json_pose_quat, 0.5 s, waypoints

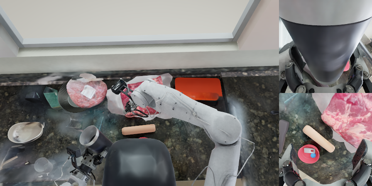R 499 2 206, 23 25 -94, 73 -68 0, 115. L 318 159 156, 87 -49 -5, -39 -73 56, 96. Camera 41 -13 1262, 44 -2 -90, -4 -100 0
{"right": {"position": [0.499, 0.002, 0.206], "rotation": [0.069, -0.904, -0.391, -0.157], "gripper": 0.115}, "left": {"position": [0.318, 0.159, 0.156], "rotation": [0.365, 0.723, 0.028, 0.587], "gripper": 0.096}}

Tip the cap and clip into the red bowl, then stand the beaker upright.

{"right": {"position": [0.496, 0.004, 0.202], "rotation": [0.066, -0.898, -0.409, -0.149], "gripper": 0.072}, "left": {"position": [0.336, 0.220, 0.151], "rotation": [0.203, 0.714, 0.016, 0.670], "gripper": 0.056}}
